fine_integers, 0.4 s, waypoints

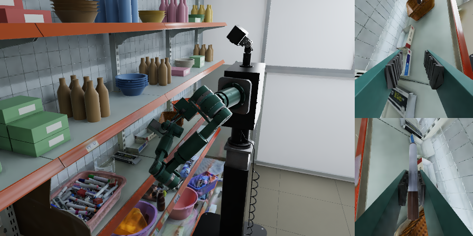R 436 -187 131, 52 62 -58, 81 -14 57, 15. L 423 90 143, 50 -68 -53, -81 -14 -57, 32. Camera -225 1396 779, 35 -87 -34, -93 -37 0
43644,-18729,13110,-18736,-20310,-14136,1489,42290,9002,14291,17809,-19938,14668,3193

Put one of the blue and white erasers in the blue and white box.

45226,-34309,13312,-22008,-16369,-14037,0,44089,24448,14100,21524,-16300,14186,3160
